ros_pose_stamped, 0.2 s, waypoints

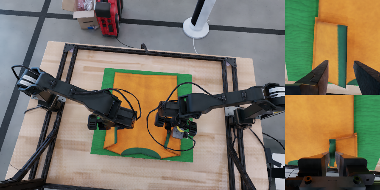R -93 -122 119, -35 20 -92, -14 -98 -16, 12. L -104 123 157, -14 -3 -99, 13 -99 1, 29. Camera -251 -3 971, 35 2 -94, 9 -100 1
right_pose: {position: {x: -0.0933, y: -0.1222, z: 0.1185}, orientation: {x: -0.977, y: 0.056, z: 0.183, w: 0.093}}
right_gripper: {position: 0.0124}
left_pose: {position: {x: -0.1044, y: 0.1228, z: 0.1569}, orientation: {x: 0.996, y: 0.062, z: -0.070, w: 0.009}}
left_gripper: {position: 0.0292}

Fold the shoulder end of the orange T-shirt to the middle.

right_pose: {position: {x: -0.0937, y: -0.1196, z: 0.1137}, orientation: {x: -0.979, y: 0.061, z: 0.173, w: 0.084}}
right_gripper: {position: 0.0376}
left_pose: {position: {x: -0.1072, y: 0.1169, z: 0.1707}, orientation: {x: 0.997, y: 0.039, z: -0.063, w: 0.016}}
left_gripper: {position: 0.0442}
